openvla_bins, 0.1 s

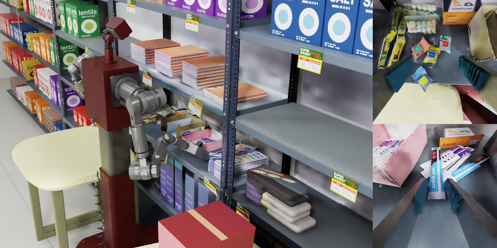R 96 163 2399, 59 34 73, 69 27 -68, 30. L -268 -130 2809, 46 65 61, 58 29 -76, 74. Camera 1091, 0 -92 -38

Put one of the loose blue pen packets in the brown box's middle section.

128 128 128 128 128 128 99 128 128 128 128 128 128 255
